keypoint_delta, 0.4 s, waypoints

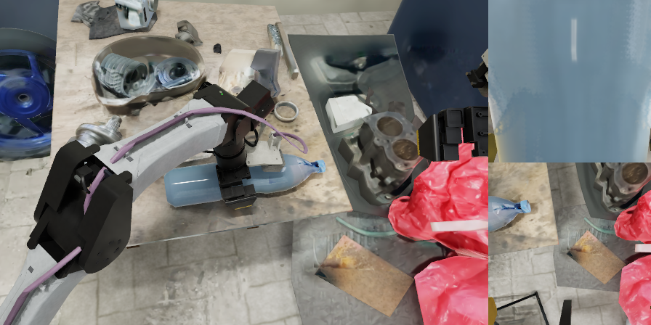R 342 387 297, -4 89 44, 100 1 6, 94. L 43 654 382, 18 98 7, 21 3 -98, 94. Camera 700, 7 84 54, 100 -9 0

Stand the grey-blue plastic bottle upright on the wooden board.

R500500500504500500495500500 L500500500500499505500500496
